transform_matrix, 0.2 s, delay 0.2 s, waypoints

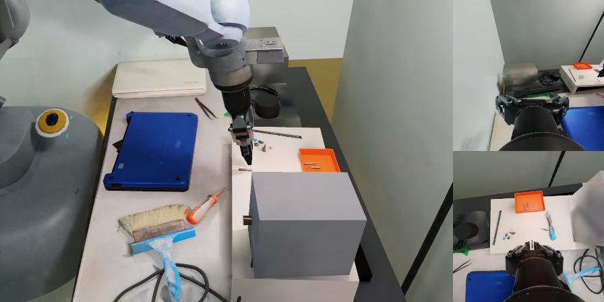R 524 -200 100, 18 -2 -98, -13 -99 -1, 13. L 422 204 167, 80 -13 -58, -16 -99 0, 103. Camera 434 -839 656, 5 77 -64, 100 -7 0
right matrix: 0.975 -0.133 0.181 0.524 -0.132 -0.991 -0.017 -0.200 0.181 -0.007 -0.983 0.100; gripper: 0.013
left matrix: 0.574 -0.162 0.803 0.422 -0.096 -0.987 -0.131 0.204 0.814 -0.002 -0.581 0.167; gripper: 0.103

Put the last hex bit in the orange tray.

right matrix: 0.975 -0.132 0.181 0.508 -0.130 -0.991 -0.021 -0.202 0.182 -0.003 -0.983 0.095
